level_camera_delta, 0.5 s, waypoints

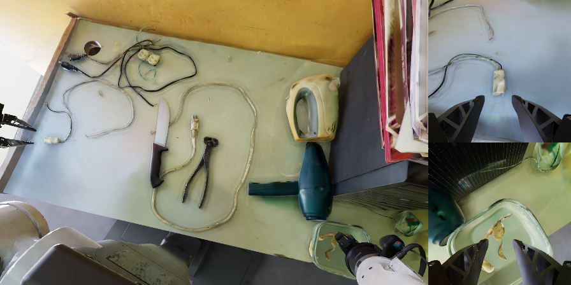R 338 729 -76, 21 95 22, 71 1 -70, 34. L -563 794 235, 62 79 -3, -5 0 -100, 36. Camera 842, 0 97 26, 100 0 0

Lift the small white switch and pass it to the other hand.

R500500500500501500501 L528534498500500500499
